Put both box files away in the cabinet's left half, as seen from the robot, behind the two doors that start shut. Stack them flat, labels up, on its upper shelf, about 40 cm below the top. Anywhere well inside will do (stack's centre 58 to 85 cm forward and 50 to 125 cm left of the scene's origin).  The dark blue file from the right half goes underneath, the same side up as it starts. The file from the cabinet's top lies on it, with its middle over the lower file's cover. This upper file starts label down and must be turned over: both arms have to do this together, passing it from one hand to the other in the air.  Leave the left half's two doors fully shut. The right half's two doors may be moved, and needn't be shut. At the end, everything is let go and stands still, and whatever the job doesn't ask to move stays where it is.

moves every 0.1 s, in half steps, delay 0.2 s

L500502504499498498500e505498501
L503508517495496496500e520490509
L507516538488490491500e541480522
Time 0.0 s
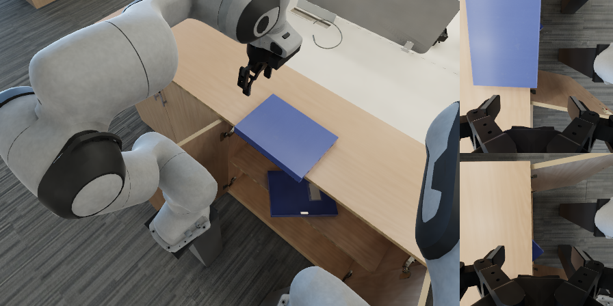C560 R614643301501600499432500427085e533581213 L521644387499600500433500426085e443580297

L508526563483486487500e562470540
L504532588480480482500e575466558
L496538605478474476500e577470573
L479546627478470471500e576474592
L457558650482464466500e568480613
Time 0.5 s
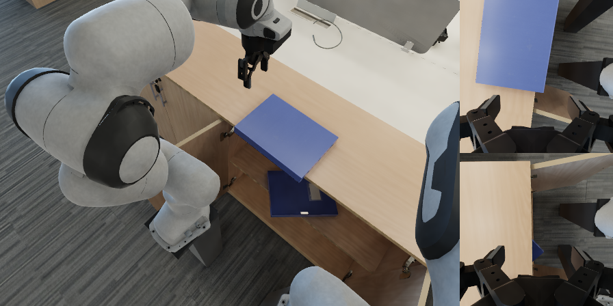C560 R614643301501600499432500427085e533581213 L521650401511599488444496417085e453575306

L432570665485458464500e552492630
L398584671490452464500e530504643
L360594671494446464500e504518650
L324606662501442467500e475534648
L292620639504440472500e451548639
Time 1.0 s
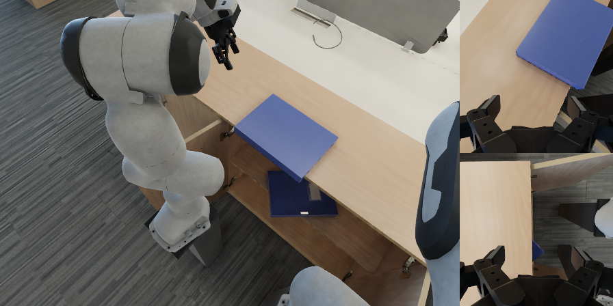C560 R614643301501600499432500427085e533581213 L501669441546588487480496402085e465573336

L270630611506438475500e424560625
L258636579508438479500e407570605
L258638544510440485500e401574583
L272636509508444490500e401576560
L290626482506448494500e404572539
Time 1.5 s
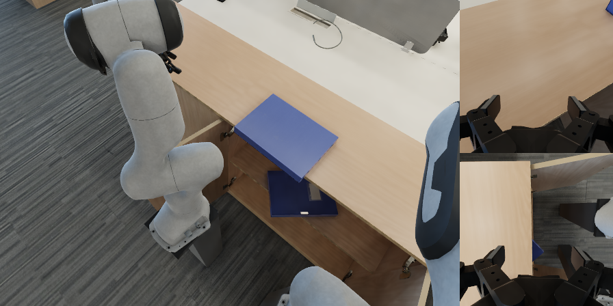C560 R614643301501600499432500427085e533581213 L442702469562575523537498407085e449587367

L322612465505454497500e416566523
L360594461504464500500e430556512
L402570466503474501500e449542505
L445538482502486499500e472526503
L482510497e492510502
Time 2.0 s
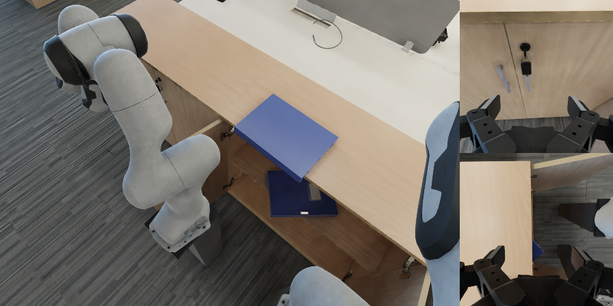C560 R614643301501600499432500427085e533581213 L394732461549571550572499430085e428603376

L501498506
L502500503
hold
hold
hold
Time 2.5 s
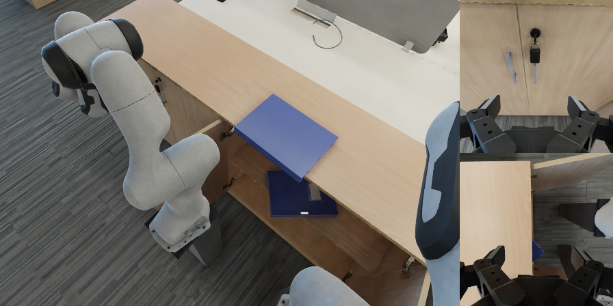C560 R614643301501600499432500427085e533581213 L389735460548571552574500433085e424606376

hold
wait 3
L512518512502500499464
L522536524503500498464
L530552534505500497468
L525552534505498497477
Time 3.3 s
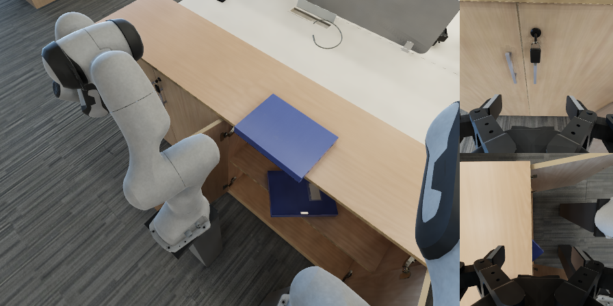C560 R614643301501600499432500427085e533581213 L391737461548570553574499433076e424607377

L524544532507498496487
L524544532507500496500
L527548533505500497500
L525550534504500495500
L525548534505500497500
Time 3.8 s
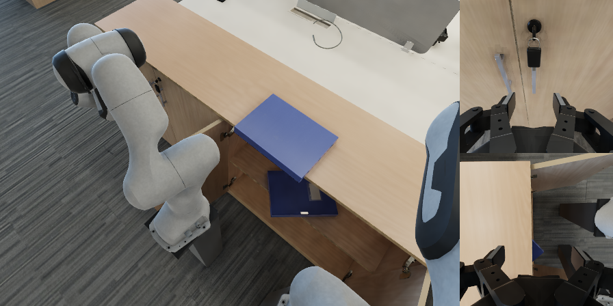C560 R614643301501600499432500427085e533581213 L398750469551565556574500433049e422618383

L525546534507500496500
L525546534505498497500
L527548533505500497500
L525546534505500497500
L525544534504500495500
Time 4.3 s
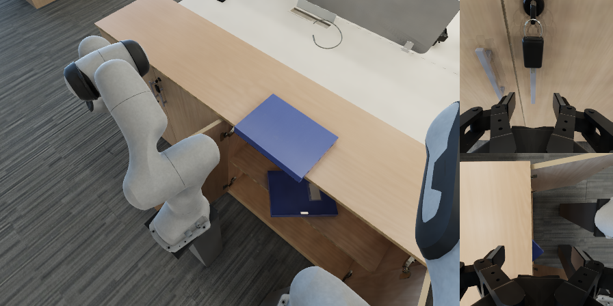C560 R614643301501600499432500427085e533581213 L406763477553561559574500433049e420630388

L520536530
L518526526502500499500
L517520525
L517520525
L509514515500498500460
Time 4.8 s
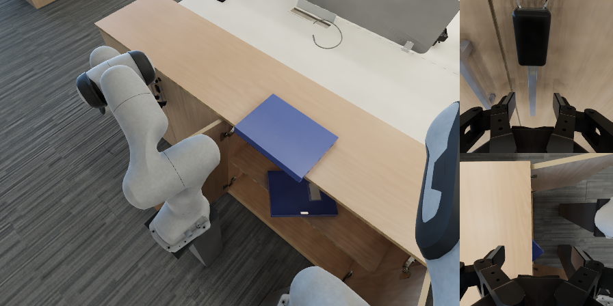C560 R614643301501600499432500427085e533581213 L412772484555558560574499433049e421642391

L501504506500498500460
L499496498500500500460
L502496499500500500464
L504498500500500500474
L504498500500500500483
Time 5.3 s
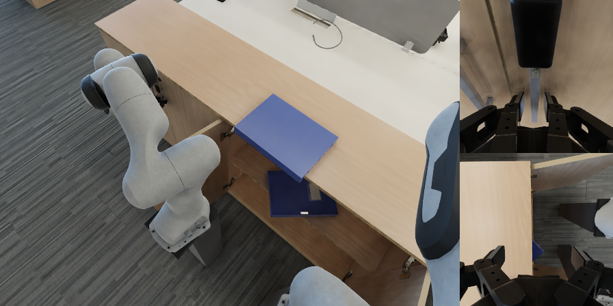C560 R614643301501600499432500427085e533581213 L413775487554558561575500434021e422645392

L504498502500500500491
L503498501500500500491
L503498501500500500491
hold
hold
hold
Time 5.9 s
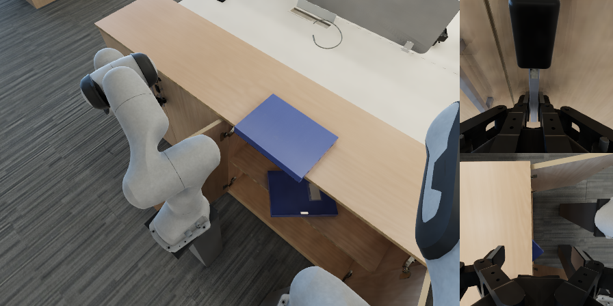C560 R614643301501600499432500427085e533581213 L413774487554558561575500434009e422644392

hold
L490500483502494499491
L477500465502488499491
L464500445500482500491
L461500439498482501491
L468500442500482500491
L472500447500484500491
L472502442500482500491
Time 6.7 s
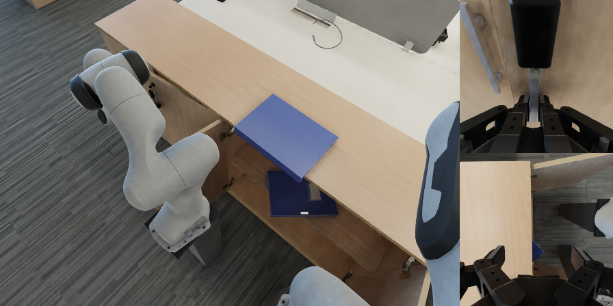C560 R614643301501600499432500427085e533581213 L406774477547557567582499443009e417639388

L473502439498482501491
L477502439501482502491
L478502441500484500491
L489502462500490500491
L491502466498492501491
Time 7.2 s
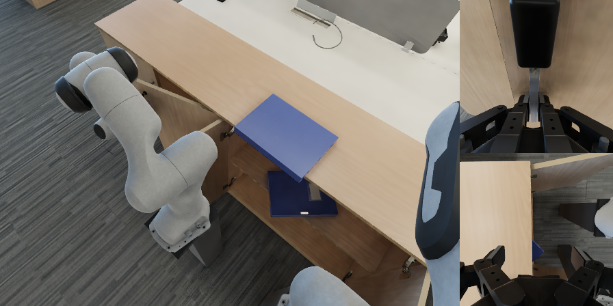C560 R614643301501600499432500427085e533581213 L399774463535557574590500457009e412633382

L493502469498490501491
L491502461498488501491
L493502469500494500491
L497502479500496500491
L499504482500496500491
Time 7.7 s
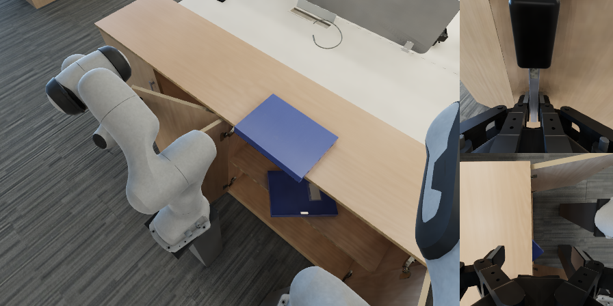C560 R614643301501600499432500427085e533581213 L396774455528558577594500465009e410630378

L498504480
L498504478500494500491
L498504480
L498504480498496501491
L498504480497496499491
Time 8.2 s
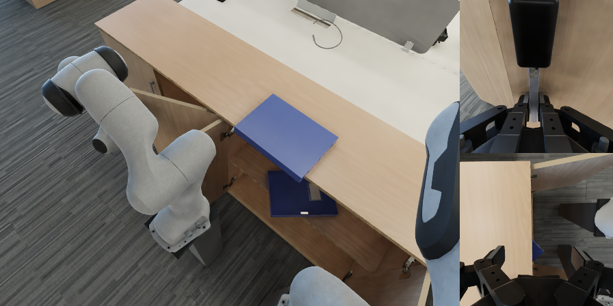C560 R614643301501600499432500427085e533581213 L395774451525557578595500469009e408629377

L499504487
L502504492
L502504496
L502504496
L502504496
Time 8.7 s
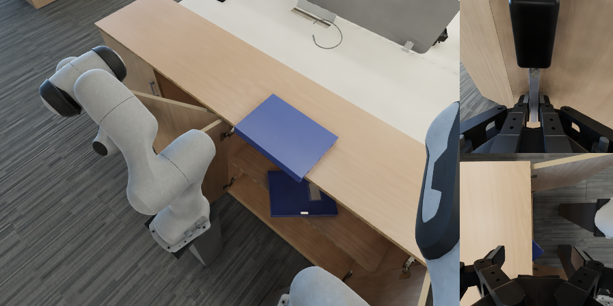C560 R614643301501600499432500427085e533581213 L394774449524557578596500471009e408628376

L502504496
L502504496
L502504496
L502504496500500500533
L502504496500500500533
L502504496500500500532
L494498501500500500523
L492496502501500502514
L497498499500500500505
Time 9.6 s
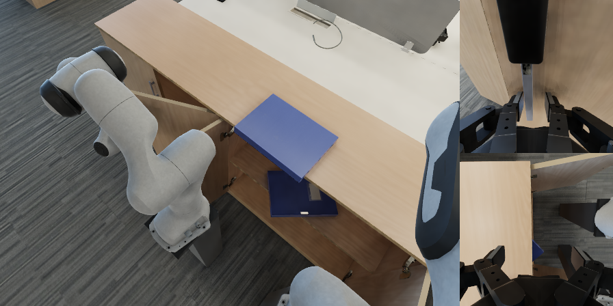C560 R614643301501600499432500427085e533581213 L395775448524558578596500471033e408628376

hold
hold
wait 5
L494480483496500500500
L488462465490500503500
L484430447483500506500
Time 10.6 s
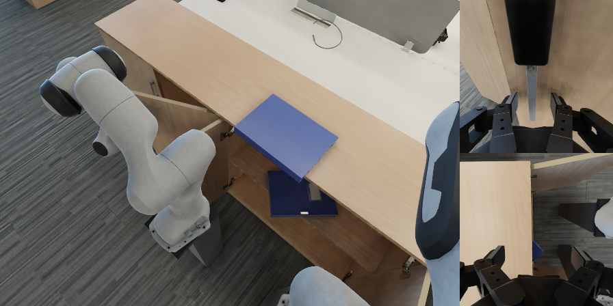C560 R614643301501600499432500427085e533581213 L395774448524558578596500471042e409626375

L488414442478500506500
L499398456472500508460
L506392475468500510460
L515388493464500510461
L517390497464500510471
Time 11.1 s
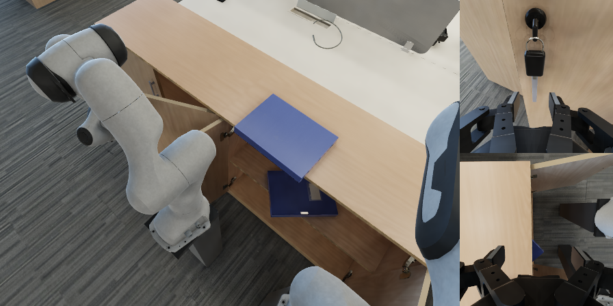C560 R614643301501600499432500427085e533581213 L391754436520572566596500471034e418606369

L513390494464500510480
L512400493466500509490
L509436495477500505500
L514450501477500505500
L510474501481500504500
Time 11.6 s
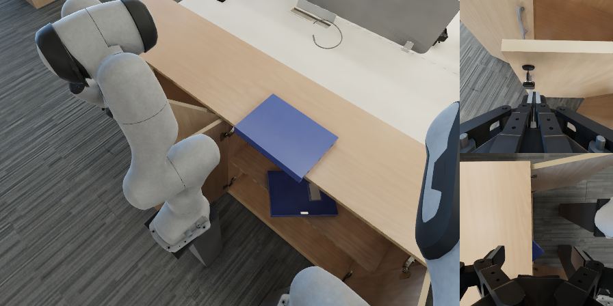C560 R614643301501600499432500427085e533581213 L394727437512590543596500471001e440585361

L520450514476500507499
L517462509484500505499
L525470515480500505499
L534482526478500506499
L548488541473500509499
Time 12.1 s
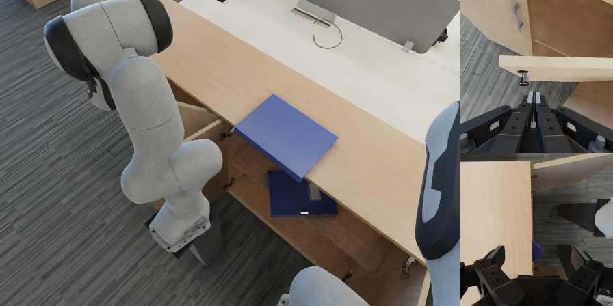C560 R614643301501600499432500427085e533581213 L399716439509596527596500471001e449581357

L548490545477500509499
L540500539476500507499
L541500541476500507499
L546498545476500507499
L547498547479500508499
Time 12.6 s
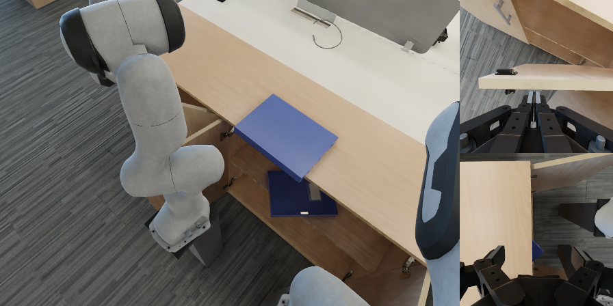C560 R614643301501600499432500427085e533581213 L410714448502600506596499471001e454582362

L539516537477500509499
L534532533476500507499
L522554517480500505499
L510562508484500505499
L500562496487498506499
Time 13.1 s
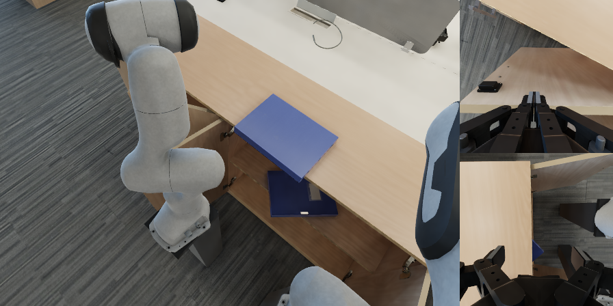C560 R614643301501600499432500427085e533581213 L422718456496599486596500471001e459589373

L501560497489500504499
L499542491492498502499
L493526481494496501499
L491506473497496502499
L494502471498496501499
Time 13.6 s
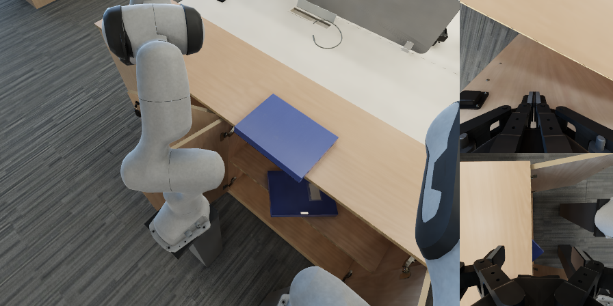C560 R614643301501600499432500427085e533581213 L422733454493597475596500472001e460597383

L495500468498494501499
L492500463497494499499
L490500460496490500499
L491500459494484501499
L492500451493482500499
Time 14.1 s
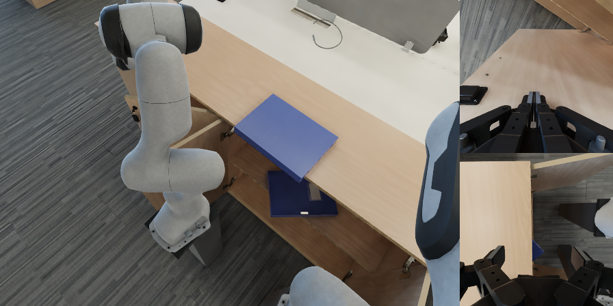C560 R614643301501600499432500427085e533581213 L419733446493596471598500478001e459595381

L493500446493480500499
L494500440491478501499
L497498437490478499499
L499498437490476499499
L502498438492476498499
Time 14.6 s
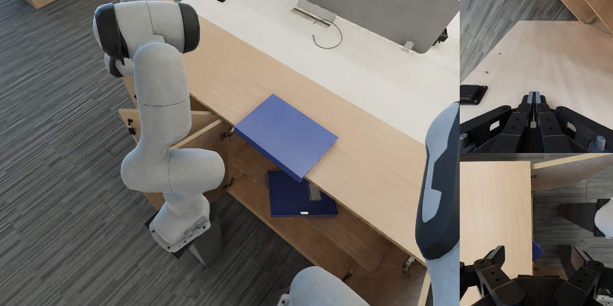C560 R614643301501600499432500427085e533581213 L416733432498593463600500497001e458593378

L506500436490476499499
L507500435492476498499
L511498437491478496499
L513498436491476496499
L517498439491476496499
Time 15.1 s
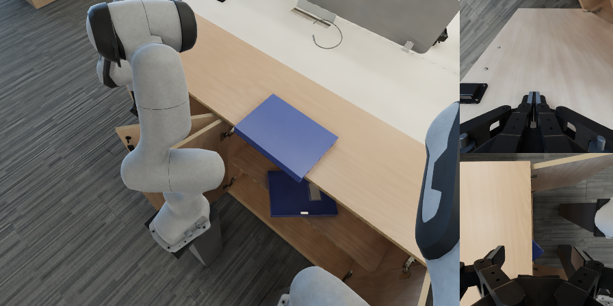C560 R614643301501600499432500427085e533581213 L417733415508589456598501519001e457590375

L519500439492476495499
L522500440492476495499
L527498440492476495499
L525498448492480495499
L524498455494482494499
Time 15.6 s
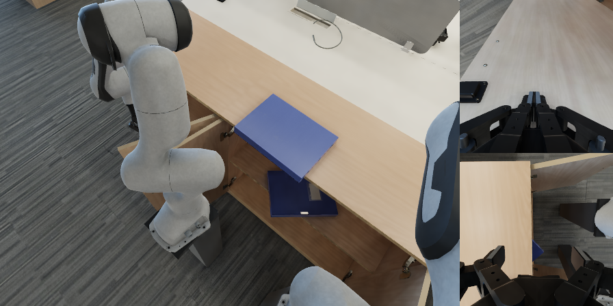C560 R614643301501600499432500427085e533581213 L421733398521585451591501541001e456587371

L522500463495482496499
L523500465495482496499
L527500463495484496499
L526500466495486496499
L523496472497488495499
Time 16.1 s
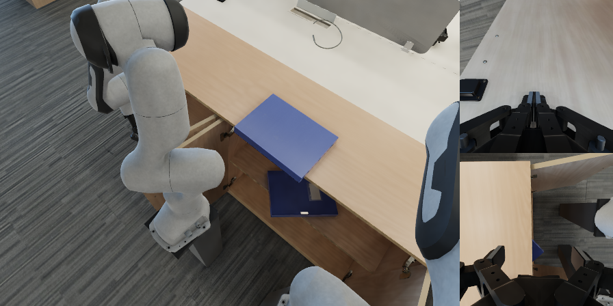C560 R614643301501600499432500427085e533581213 L426733387532581450583501555001e454584367

L519492477498488497499
L500462500502496499499
L485434521504506502499
L472406538505510504499
L471402536505512504499
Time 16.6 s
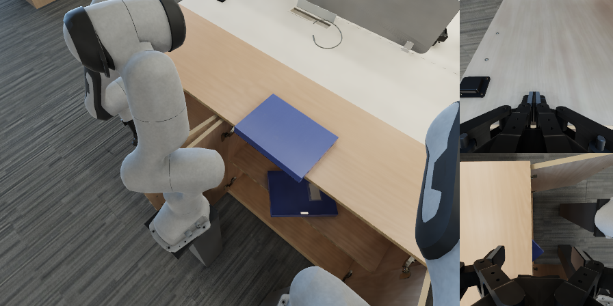C560 R614643301501600499432500427085e533581213 L429728382538579452579500561001e454582361

L475420529504510502499
L481436523504508502499
L491472512
L499494505
L503506498
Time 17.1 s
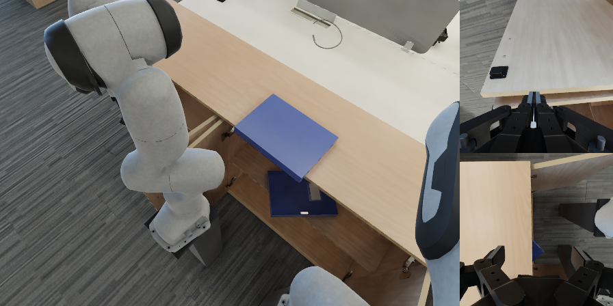C560 R614643301501600499432500427085e533581213 L423708390531582452584500555001e455576347

L501504502
L500500504
L500500504
hold
hold
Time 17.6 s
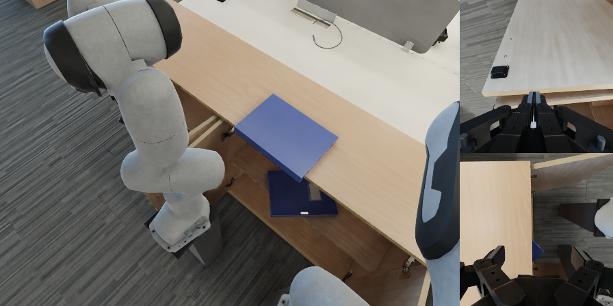C560 R614643301501600499432500427085e533581213 L423708389531582452584500555001e455575347

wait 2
L513502506499506498499e502500503
L550502517500520496499e513500506
L604502529498542492499e527498507
L657502531497562490499e542496503
L694500516494580487499e550496498
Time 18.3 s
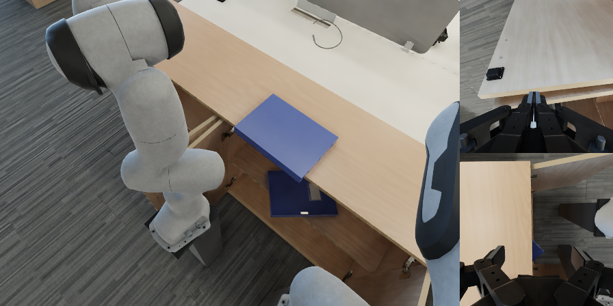C560 R614643301501600499432500427085e533581213 L429708392528581449589497545001e457575347

L714498483493592485499e556494487
L724496442492604486499e559494474
L717494399490612487499e558492460
L691494359486618492499e554494451
L648496331485620495499e548494441
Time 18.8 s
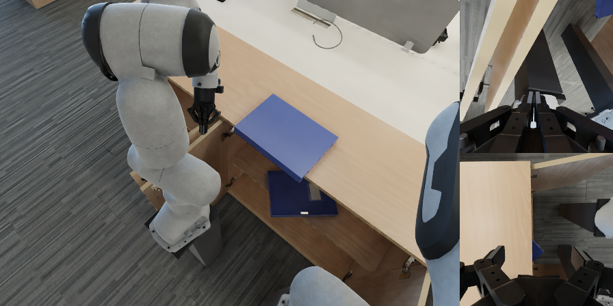C560 R614643301501600499432500427085e533581213 L482708387487577437591484463001e471574344

L602496317486622499499e535494430
L557496309485622502499e520494420
L518494314491618508499e503496419
L484498346492606510499e487498428
L461498386493592511499e478498441
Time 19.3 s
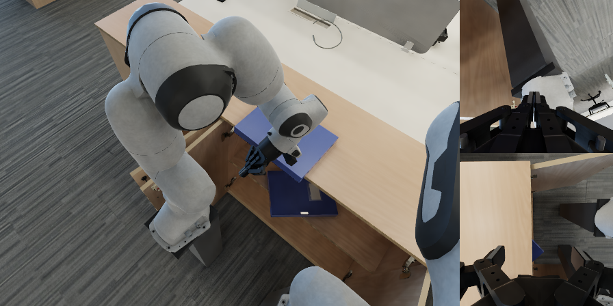C560 R614643301501600499432500427085e533581213 L512707342433570475506472404001e480573328

L453500414497580511499e476500452
L454498439498566508499e470500462
L463498462500548507499e473500474
L479498485500524504499e485500486
L493500497501506502499e498500497
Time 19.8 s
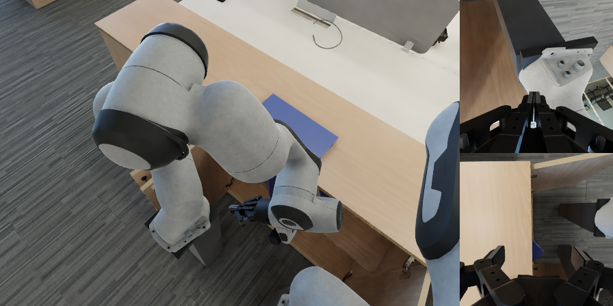C560 R614643301501600499432500427085e533581213 L503707316427564525444465425001e476573314

hold
hold
hold
hold
L501498502498502501499e500500500
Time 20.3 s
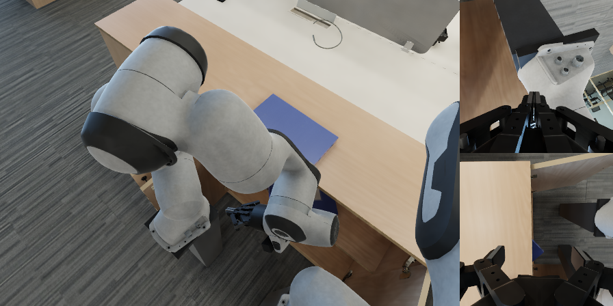C560 R614643301501600499432500427085e533581213 L501707314429563532437464431001e474573313

L507500503497506502499e507500503
L512502504493512504499e515500505
L518506506490518506499e525502511
L524510509485522507499e533502513
L531514512482526509499e537504515
L534516514479530512499e544506515
